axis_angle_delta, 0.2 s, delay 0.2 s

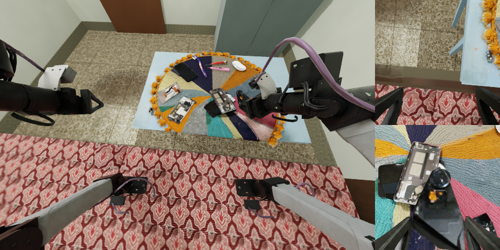R 326 -225 97, 53 25 -81, 49 -87 5, 63. L 272 356 163, 44 -1 -90, 3 -100 2, 86. Camera 88 7 459, 36 3 -93, 2 -100 -2

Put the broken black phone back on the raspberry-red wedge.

right position: 0.5 -6.0 -0.4; rotation: 0.05 -0.16 -0.99 14.1; gripper: 5.9
left position: 0.0 0.0 0.0; gripper: 8.6
